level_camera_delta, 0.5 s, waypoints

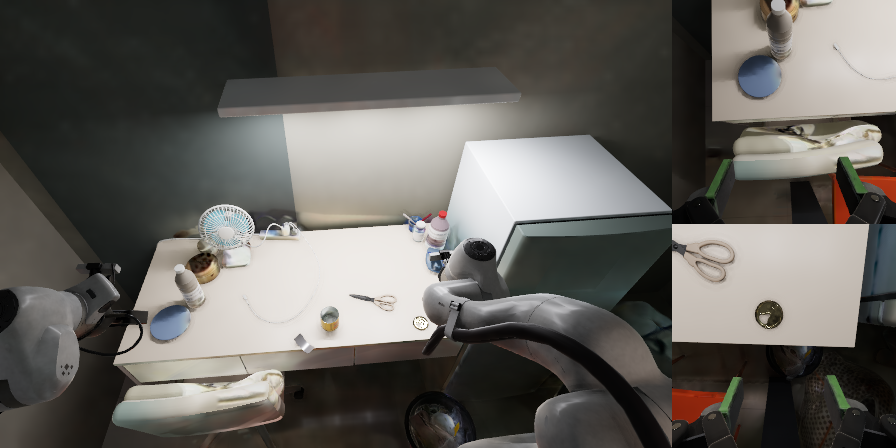R 304 925 570, 0 98 19, 99 -2 14, 75. L -510 742 427, -3 88 47, 100 1 5, 91. Camera 1866, -1 71 71, 100 2 0

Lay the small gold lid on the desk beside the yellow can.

R470670544478498499501
